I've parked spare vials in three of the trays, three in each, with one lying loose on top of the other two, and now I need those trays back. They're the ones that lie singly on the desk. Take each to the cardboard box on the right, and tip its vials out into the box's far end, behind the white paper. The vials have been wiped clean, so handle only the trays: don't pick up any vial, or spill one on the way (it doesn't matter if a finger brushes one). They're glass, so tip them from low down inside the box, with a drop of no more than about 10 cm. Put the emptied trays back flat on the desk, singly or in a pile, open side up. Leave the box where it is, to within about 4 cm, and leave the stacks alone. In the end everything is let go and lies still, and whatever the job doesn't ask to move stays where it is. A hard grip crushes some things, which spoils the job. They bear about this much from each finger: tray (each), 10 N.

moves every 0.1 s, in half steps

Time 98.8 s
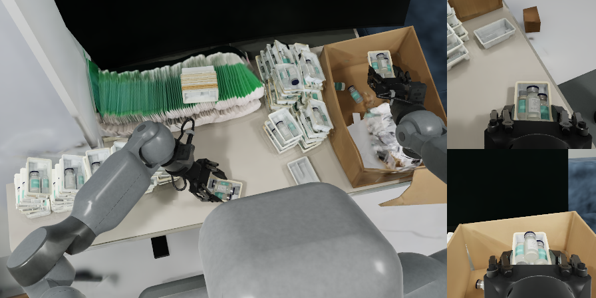C567 R615802440500551586600498502060e639713303 L508834357558580485478498402060e415754294

R519556532499510494500 L508526501500502502500
R513554527501498486500 L506518499
R508548524500488480500 L504512499
R503534515499490484500 L502506498
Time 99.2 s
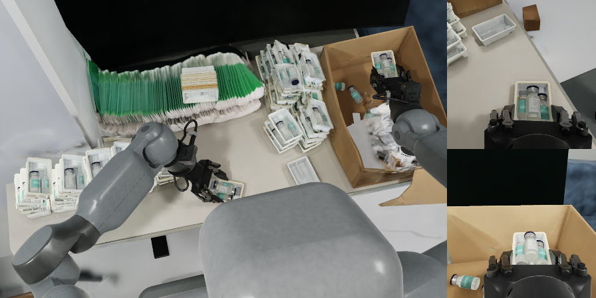C567 R620809445504551586599486503060e635719308 L508836357558580485478498403060e416755295

R498526514500492488500 L502504498e496490509
R496528513500492490500 L502504498e496490509
R498528512498492489500 L496504499
R494520509499494492500
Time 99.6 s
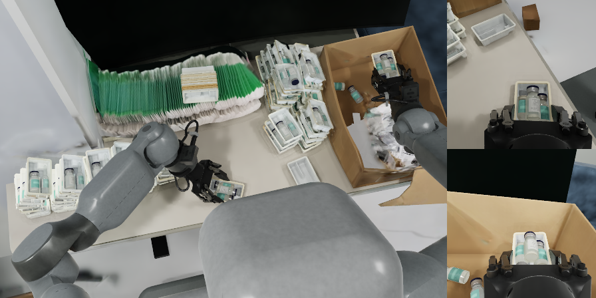C567 R621813447505551586597479507060e633721310 L509837357557581485477498403060e416754296

R489512504499480469500e493512505
R486510501500466445500
R492508501499458427500
R490510498499450416500
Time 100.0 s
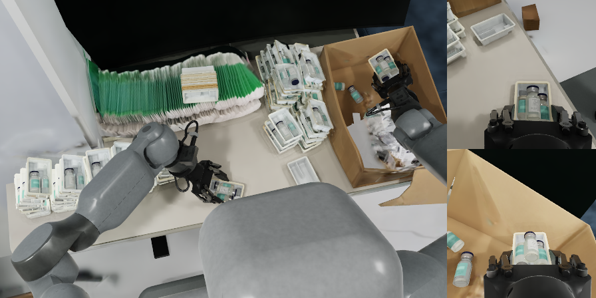C567 R619813448504549587573439531060e633721312 L509837357557580485477498403060e416754296

R489504502500446411500
R496504501501446407500
R495500503501446407500 Le497490508
R493502503501446407500 Le495490507
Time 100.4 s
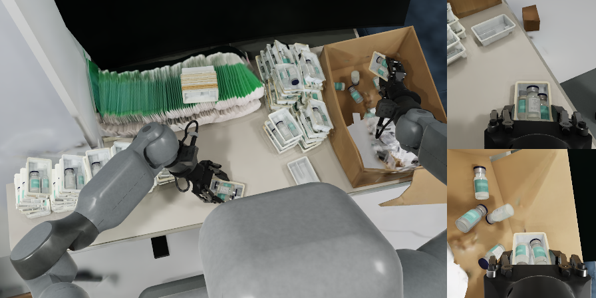C567 R615813448502546589501411546060e632718315 L509837357558580485478498403060e415753297

R493502503499448413500
R492504501499450416500
R491502503499458429500
R489504504499464439500
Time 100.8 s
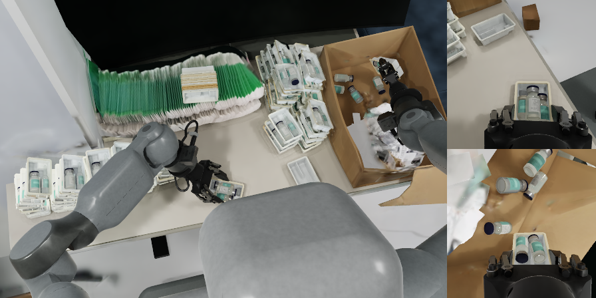C567 R614815447500547588438430537060e631714317 L509837357557580485477498403060e415753297

R484500509503472452500
R484500511505478462500
R484500511502478466500
R486500512502480466500
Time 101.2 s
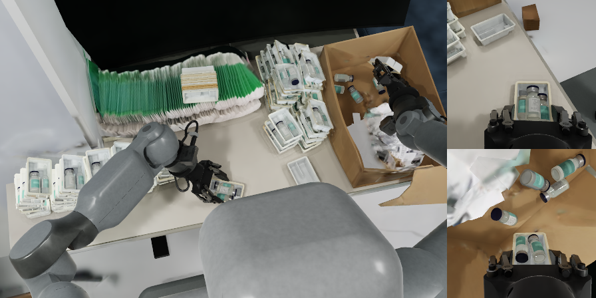C567 R613815447498545589418449524060e630713320 L509837357557580485477498403060e415753297

R488496512504480466500
R484500509502480466500
R488502508500480465500
R487502506500480465500
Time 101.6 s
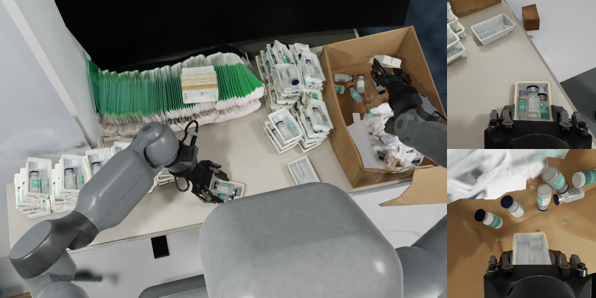C567 R613815448498544590404474510060e629711322 L509837357557580485477498403060e415753297

R489502504500488480500
R487504504501496496500
R487504504
R487506502
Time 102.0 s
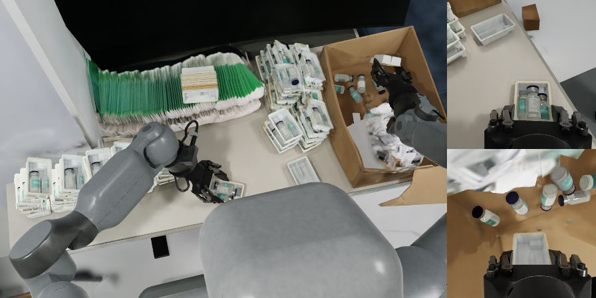C567 R613815449498543590402479507060e628711323 L509837357557580485477498403060e415753297

R487506502
R487506502
R490506500
R496504499
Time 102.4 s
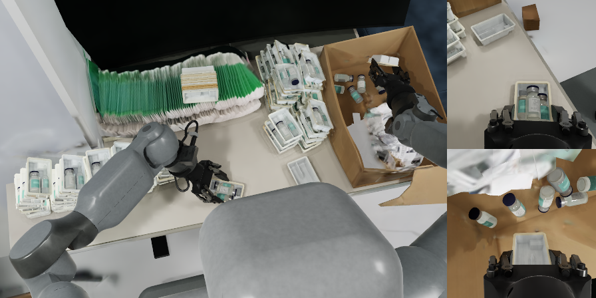C567 R611816449497544590402479507060e628711323 L509837357557580485477498403060e415752297

hold
hold
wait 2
R500500500500512524500 L500498500500502500516
R500500500499526549500 L500498500500502500516
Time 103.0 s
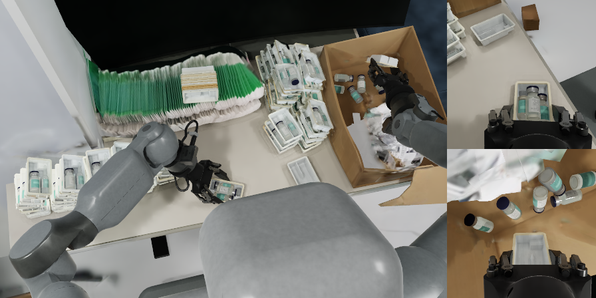C567 R610816449497543590406467512060e628712323 L509837357557580485477498403068e415752297

R495488493499520538500 L494486501500500500511
R491478482500508522500 L488474500
R484460475500506524500 L473454501500498498500
R477448471499508528500 L465442502500494498500
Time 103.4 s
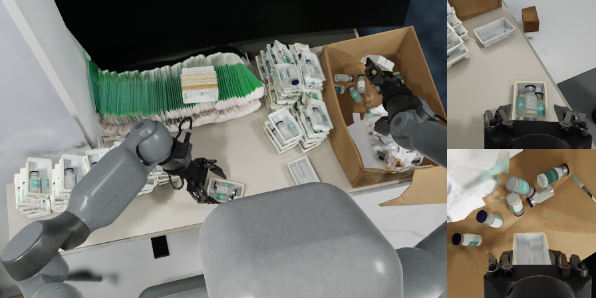C567 R605811446494544590416448519060e631710318 L505831357558580485479497402074e411750295

R471438470498510532500 L459448491502484500500
R469440468498510534500 L461458477502478500500
R484452477500508524500 L475474471500486498500
R484454477498508522500 L477480469500484498500
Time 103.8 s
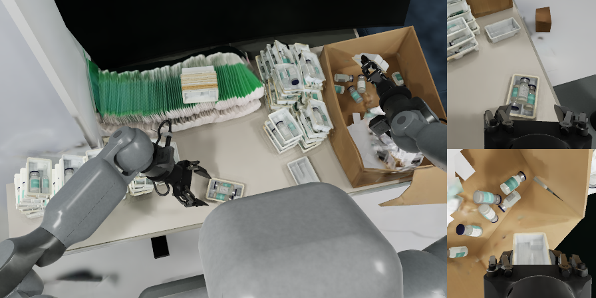C567 R598801441490544589430433525060e636706312 L497824354559580494493498400074e400748286

R472448473497508528500 L468482466500476500500
R478452478498506524500 L471486468500482500500
R482452478498508524500 L473486471502484498500
R474448473497510530500 L463484469502480498500
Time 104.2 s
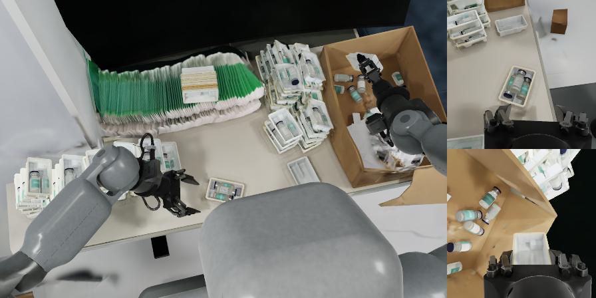C567 R592793437486544589443423529060e639703306 L491822350560580502506498400074e394748276

R478456478498506522500 L466490472500486500500
R480454478496506522500 L472488477500488498500
R472448473495510530500 L460488475500484498500
R477452480498508524500 L461494477500488500500
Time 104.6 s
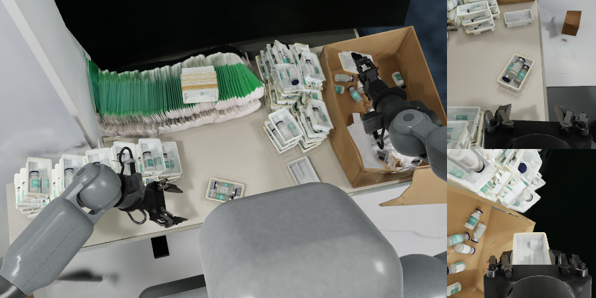C567 R584783432482544588463414535060e642701300 L481820345559580510519498402074e386744263

R475454479496506522500 L465490478500490500500
R468448474493508527500 L458488476500488500500
R473452481496506524500 L461492481500490500500
R475454481496508524500 L463492481500492500500
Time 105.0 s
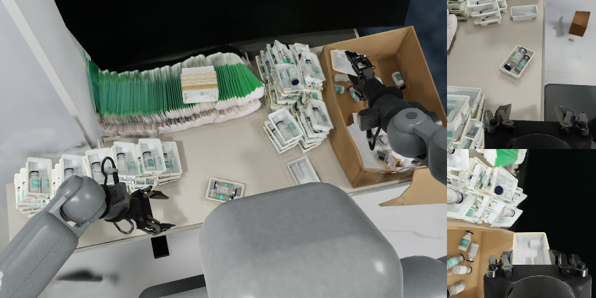C567 R578775428478545587480411541060e644699296 L473818341558580514527498404074e382739254

R468452474493510527500 L455490480500490500500
R471456479496506522500 L460494485500492500500
R468476476494506521500 L460492483500494500500
R457492468491508527500 L451490479500492500500
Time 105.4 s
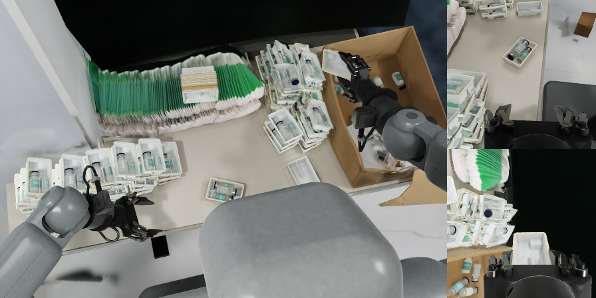C567 R572770424475545586496411546060e645698294 L465817338557580517532497405074e379734248

R444500463491508529500 L442492482502492500500
R444508463489508528500 L449492481502494500500
R435514464489506528500 L452492483500494500500
R431516465488506530500 L456492486
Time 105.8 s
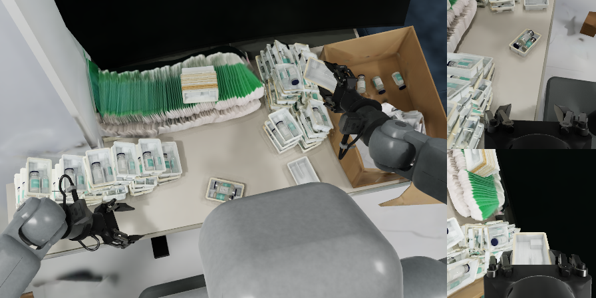C567 R560771417470545584521417552060e644699295 L453815334556580521537498407074e375725240

R429520463486506530500 L475496493
R429520463487506528500 L490500498
R429522463487506528500
R429526463485504528500
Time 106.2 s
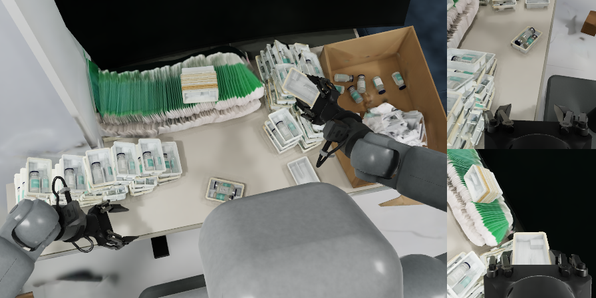C567 R549775411466547582541429558060e642701300 L451815334556580521538498407075e374723239

R431530463485504528500
R433530466485506528500
R433536466483506527500
R435538466483506529500
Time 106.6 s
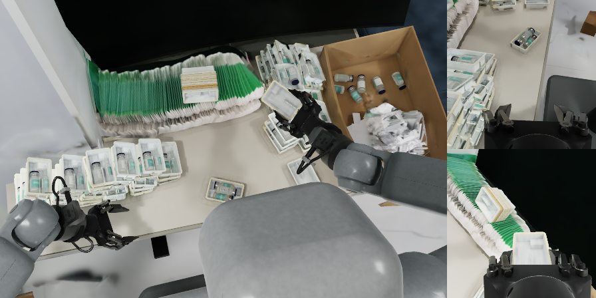C567 R538781405461548578557446562060e639705306 L451815334556580521538498407075e374723239

R439540469483506527500
R446546472483506525500
R446548474483508525500
R450554475481508525500
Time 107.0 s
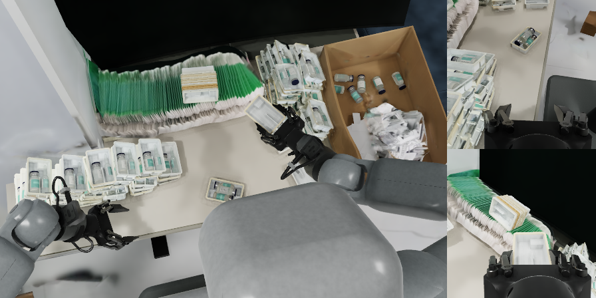C567 R528791400456550575570467563060e635711312 L451815334556580521538498407075e374723239

R450554475481506527500e478544518
R457556480483508525500e479546515
R461560481481508525500
R463564481479508525500
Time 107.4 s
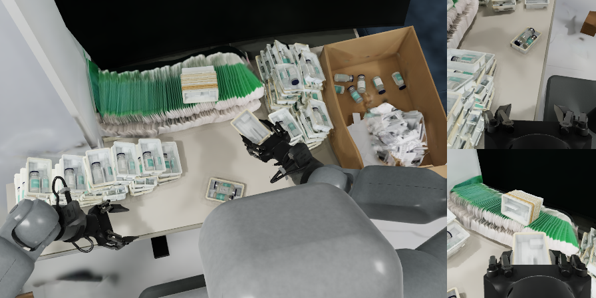C567 R522802397452550572577486562060e631719315 L451815334556580521538498407075e374723239

R466562486485502518500
R468564484490498510500
R472564487495494505500
R474564485498492502500
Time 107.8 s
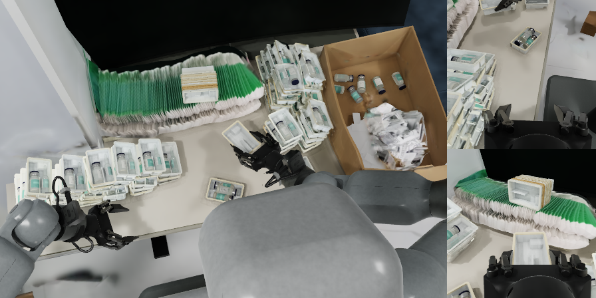C567 R516816395447551567578498563060e626726319 L451815334556580521538498407075e374723239

R485540491
R487534492
R487532496500496500500
R487536494
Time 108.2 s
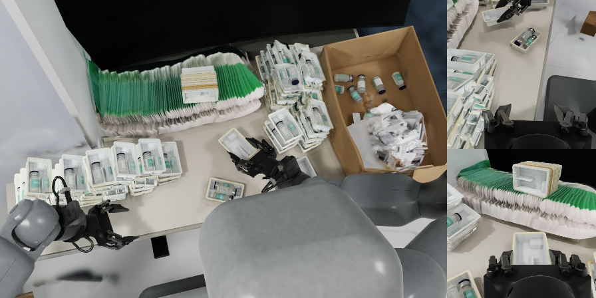C567 R514823394445552566576498564060e623730320 L451815334556580521538498407075e374723239

R491524496
R491520496
R492516497
R494514497
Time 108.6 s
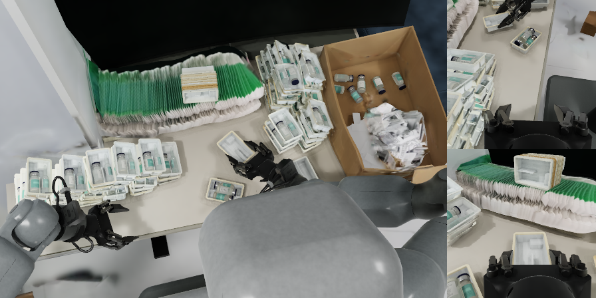C567 R513828393445552566576498565060e621733321 L451815334556580521538498407075e374723239

R494512497
R494512497
R494510497
R494510497
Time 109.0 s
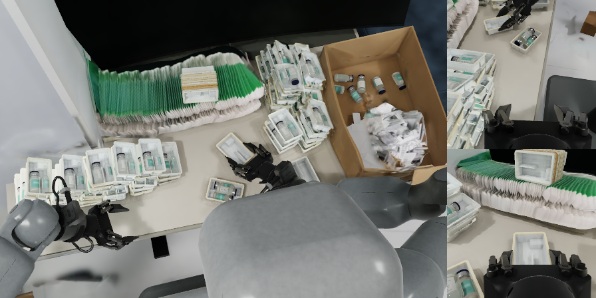C567 R512831393445552566576498565060e619734321 L451815334556580521538498407075e374723239

R496506497
R496502497
hold
R496498499
hold
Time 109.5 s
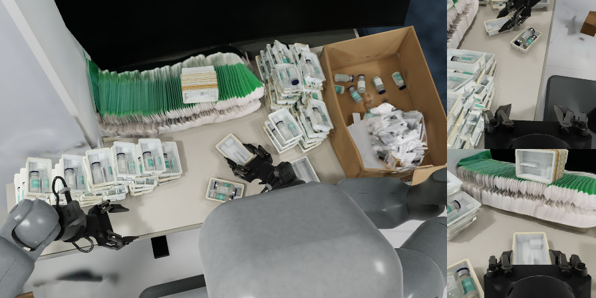C567 R512831393445552566576498565060e619735321 L451815334556580521538498407075e374723239

hold
hold
hold
R500498500500500500515
R500498500500500500515
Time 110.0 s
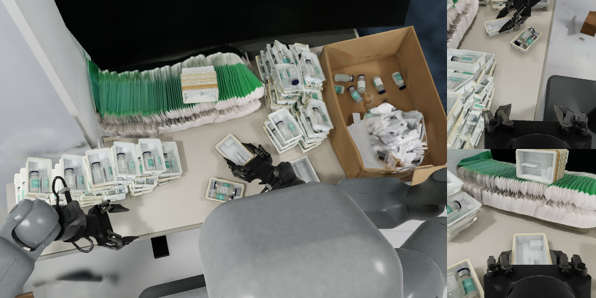C567 R512831393445552566576498565063e619735321 L451815334556580521538498407075e374723239

R507486493500500500511
R512474488
R526458478502492498500
R532448467502484498500
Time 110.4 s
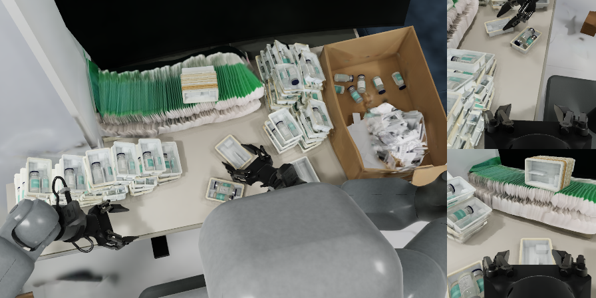C567 R511826389442551563573499568074e622732320 L451815334556580521538498407075e374723239

R527458454500474498500
R518470444500466498500
R517482442500464498500
R519488440500466498500
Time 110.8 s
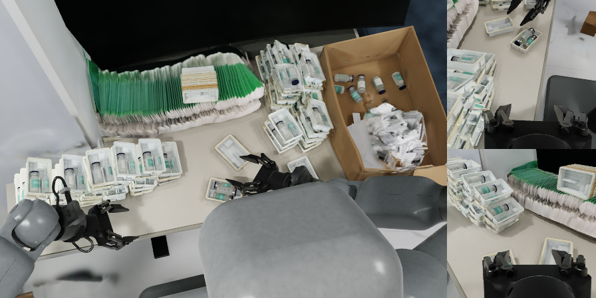C567 R510820375426551544551500586074e630722316 L451815334556580521538498407075e374723239

R519494471502482498500
R528500479502484498500
R530502467500478498500
R539506475501482496500
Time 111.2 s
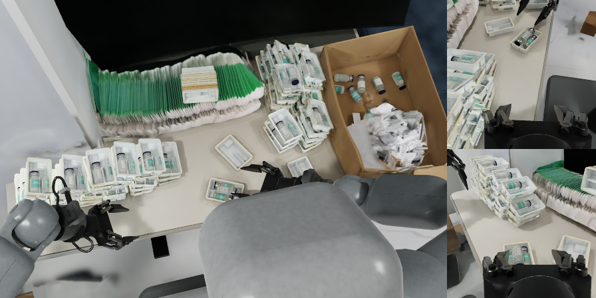C567 R512819366420551532536499593074e632719314 L451815334556580521538498407075e374723239

R528502491501490496500
R524504492500494498500
R520504489502496498500
R524508488500496498500
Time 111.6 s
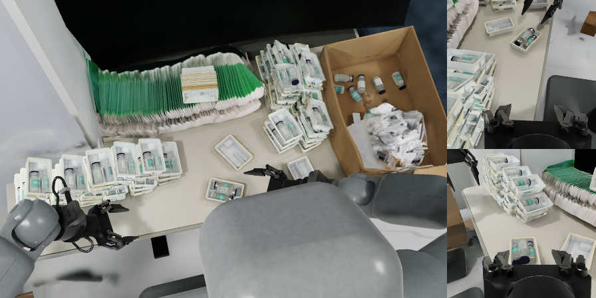C567 R514820363418551527530499595074e633718313 L451815334556580521538498407075e374723239

R520508489
R519508493500498498500
R518506491
R519506493500498498500
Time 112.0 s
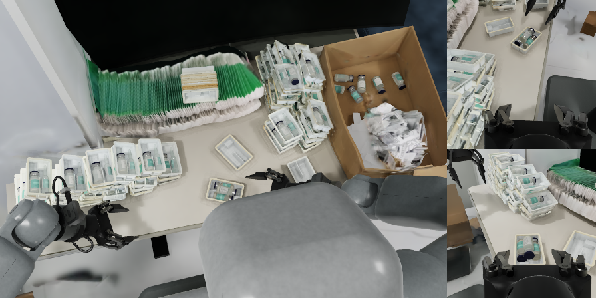C567 R515820361417551525528499596074e634717312 L451815334556580521538498407075e374723239

R518506493
R517504495
R514504499
R512502502
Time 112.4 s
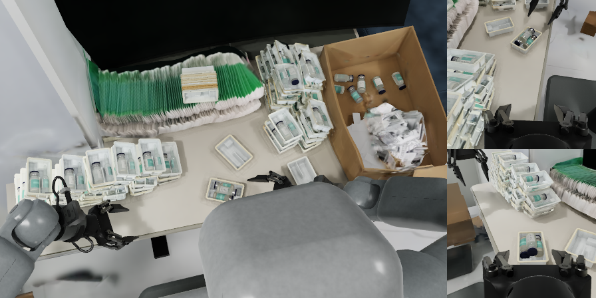C567 R516821359417551523527499596074e634717311 L451815334556580521538498407075e374723239

R509500504
R509500504
R509500504
R508500503
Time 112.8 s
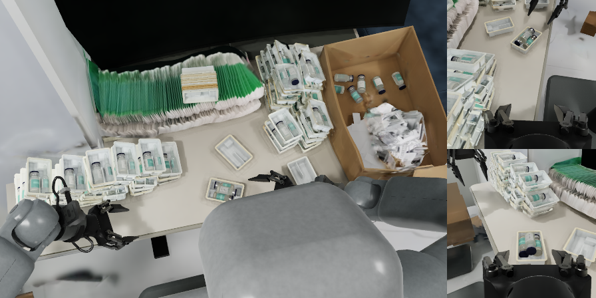C567 R517821360418551524527499596074e634717311 L451815334556580521538498407075e374723239

R504500501
hold
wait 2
R482516507500498500500e487516514
R442546520e458550543
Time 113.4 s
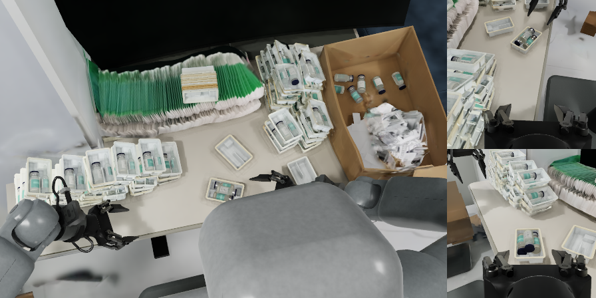C567 R517824361418552525528498596074e633718312 L451815334556580521538498407075e374723239

R398566526e428578564
R394552513e431570555
R435524500e461538527
R474506497
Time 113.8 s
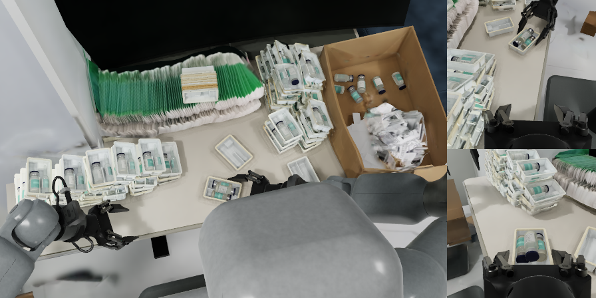C567 R503832364418552524527498596074e624728320 L451815334556580521538498407075e374723239

R490500500
R490498500
R490498500
R492498501
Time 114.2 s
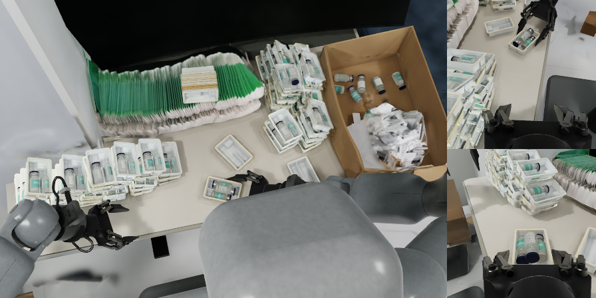C567 R503832364418552524527498596074e623728320 L451815334556580521538498407075e374723239

R496500501
hold
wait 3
R500498500500500500495
R500500500500500500495
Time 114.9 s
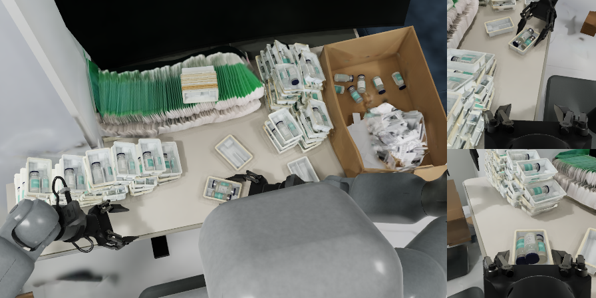C567 R502832364418551524527498596073e623729321 L451815334556580521538498407075e374723239

R500500500500500500495
R500498500500500500495
R500498500500500500495
R500500498500500500495
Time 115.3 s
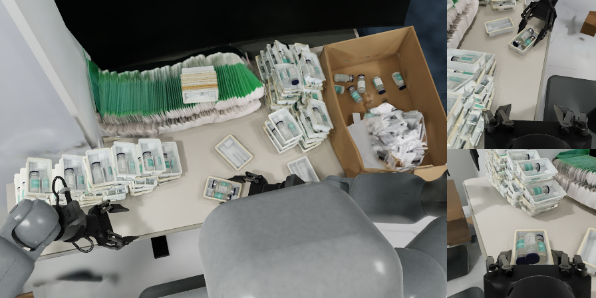C567 R502832364418551524527498596066e623729321 L451815334556580521538498407075e374723239

R500500500500500500495
R500500500500500500495
R500500500500500500495
R500500500500500500495
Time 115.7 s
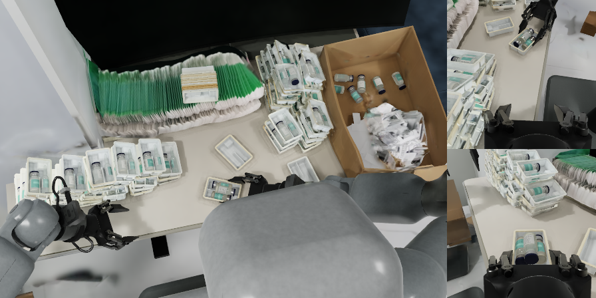C567 R502832364418551524527498596060e623729321 L451815334556580521538498407075e374723239

hold
hold
hold
R506492501500500500508
R511484504
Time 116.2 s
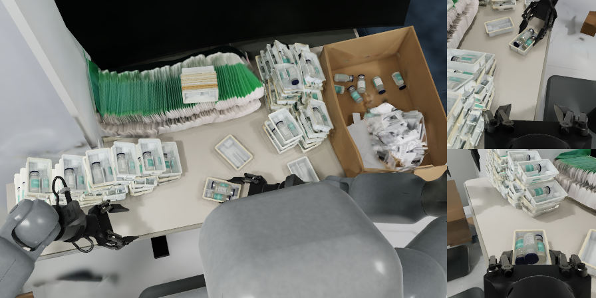C567 R502831363417551523526499597060e624728320 L451815334556580521538498407075e374723239

R525472511
R533466518
R531468520
R527472517
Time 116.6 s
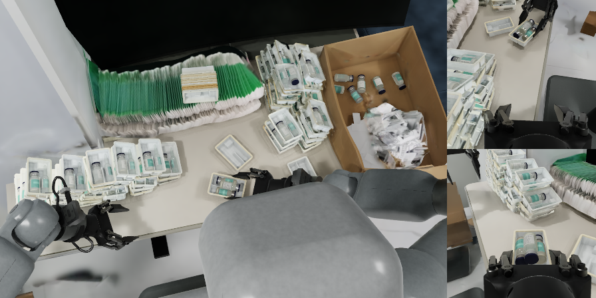C567 R505826365417551523526499597060e627724319 L451815334556580521538498407075e374723239

R521484510
R513494508
R508498503
R508498503
R507498505
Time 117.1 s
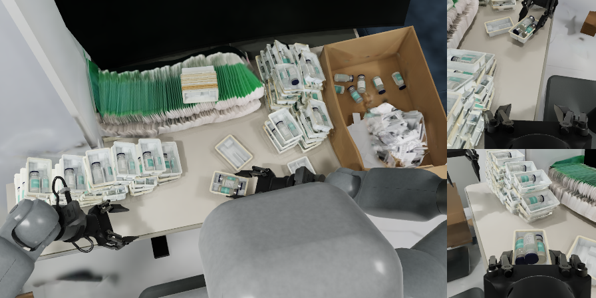C567 R507824366417551523526499597060e628723318 L451815334556580521538498407075e374723239

R509500506
R506500503
R504500503
hold
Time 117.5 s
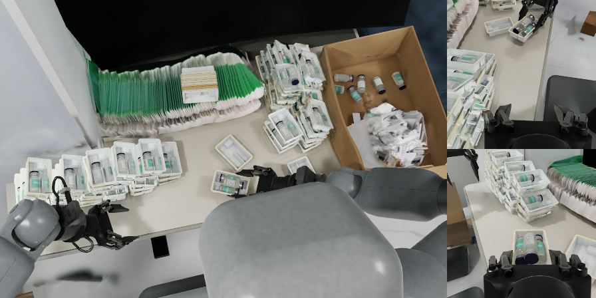C567 R508824366418551523526499596060e629722317 L451815334556580521538498407075e374723239

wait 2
R511490508500504500500
R522480514500508500500
R536466525500514500500
R543458530500518500500
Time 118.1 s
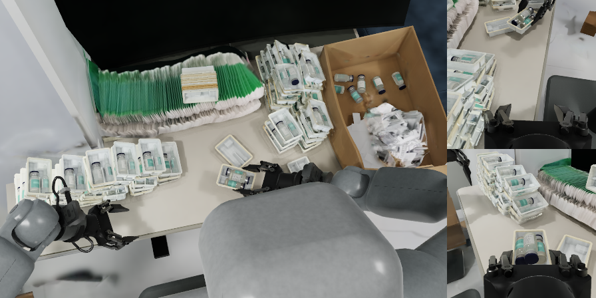C567 R513820369419552529533499594060e632718314 L451815334556580521538498407075e374723239

R558444539502522500500
R567434545502526500500
R576430550500528498500
R576426550500528498500
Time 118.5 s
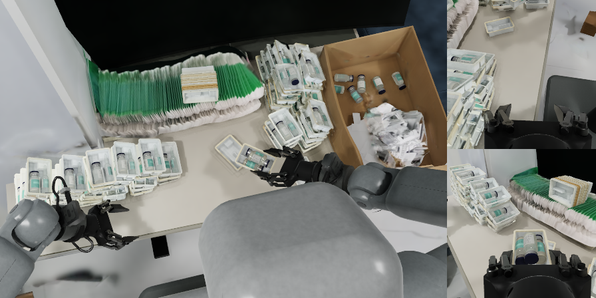C567 R527807378426552543550499587060e639709305 L451815334556580521538498407075e374723239

R576424554502530500500
R576424552502530500500
R576426550502528500500
R576422550502528500500
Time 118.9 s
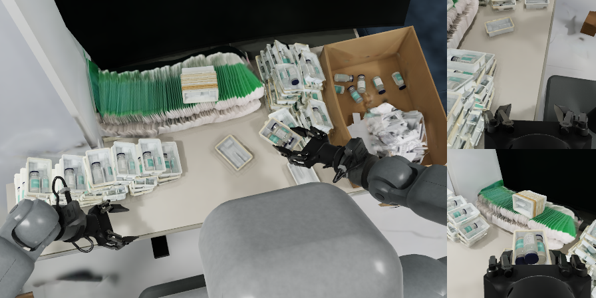C567 R542793388436552557567499575060e644700295 L451815334556580521538498407075e374723239

R578424551502530498500
R576422550502530498500
R565436544502524500500
R558450539502520500500
